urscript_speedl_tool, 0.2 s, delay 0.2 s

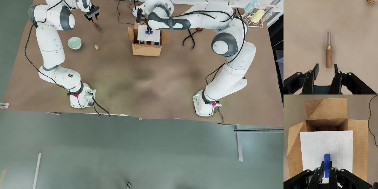R 63 957 761, -1 100 5, 7 -5 100, 15. L -433 1115 1016, 0 100 0, -77 0 -64, 42. Camera 1201, 1 97 26, 100 -1 0

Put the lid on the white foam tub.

speedl(in_tool([-0.007, -0.001, 0.049, 0.00, 0.00, 0.02]), a=5) # right
rq_move(255) # right
speedl(in_tool([0.000, 0.000, 0.000, 0.00, 0.00, 0.00]), a=5) # left
rq_move(134) # left
